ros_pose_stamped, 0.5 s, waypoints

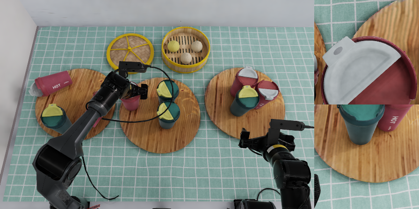R 229 -316 222, 67 -10 -74, -9 -99 5, 99. L 404 126 155, 37 -2 -93, -4 -100 1, 99. Camera 6 1 969, 39 2 -92, 2 -100 -1
right_pose: {position: {x: 0.2292, y: -0.3160, z: 0.2222}, orientation: {x: 0.932, y: -0.035, z: 0.358, w: 0.038}}
right_gripper: {position: 0.0989}
left_pose: {position: {x: 0.4042, y: 0.1256, z: 0.1547}, orientation: {x: 0.982, y: -0.021, z: 0.186, w: 0.008}}
left_gripper: {position: 0.0993}

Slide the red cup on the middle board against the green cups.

right_pose: {position: {x: 0.2291, y: -0.3162, z: 0.2220}, orientation: {x: 0.932, y: -0.034, z: 0.358, w: 0.038}}
right_gripper: {position: 0.0996}
left_pose: {position: {x: 0.4123, y: 0.1245, z: 0.1324}, orientation: {x: 0.982, y: -0.018, z: 0.185, w: 0.003}}
left_gripper: {position: 0.0998}
